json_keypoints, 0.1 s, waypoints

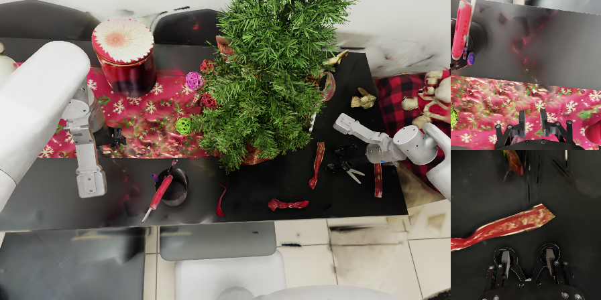R 433 -281 23, 20 26 -94, 80 -60 0, 51. L 412 373 197, 0 0 -100, -17 99 0, 21. Camera 152 200 861, 35 -14 -93, -6 -99 13
{"right": {"points": [408.7, -313.0, 136.6, 404.0, -260.0, 23.2, 461.2, -302.7, 23.4]}, "left": {"points": [411.7, 373.1, 317.4, 408.4, 393.4, 197.4, 415.5, 352.8, 197.4]}}

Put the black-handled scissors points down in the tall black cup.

{"right": {"points": [408.0, -312.1, 129.2, 403.0, -260.2, 15.3, 460.6, -302.8, 16.0]}, "left": {"points": [410.9, 373.3, 317.1, 407.9, 393.8, 197.1, 415.2, 352.8, 197.1]}}
